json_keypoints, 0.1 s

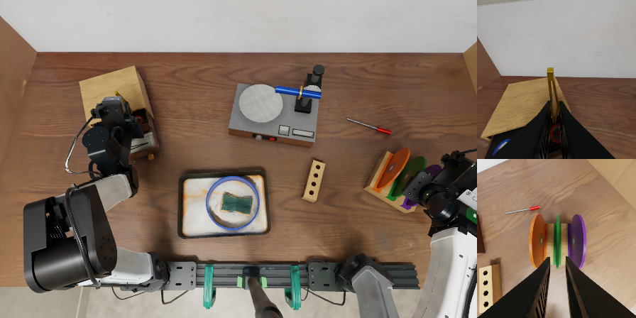R 224 -415 163, 51 -34 -79, -55 -84 1, 22. L 439 353 164, 98 11 -17, 10 -99 -5, 12. Camera 64 35 786, 34 0 -94, 0 -100 0
{"right": {"points": [163.3, -374.5, 258.2, 235.9, -397.3, 163.0, 212.6, -432.8, 163.2]}, "left": {"points": [321.0, 340.4, 183.7, 440.2, 337.6, 163.0, 437.0, 369.3, 164.4]}}

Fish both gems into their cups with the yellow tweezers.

{"right": {"points": [163.3, -374.3, 258.3, 236.4, -396.6, 163.2, 212.2, -433.5, 163.4]}, "left": {"points": [317.9, 344.7, 201.6, 436.2, 340.4, 176.7, 434.1, 370.4, 180.1]}}
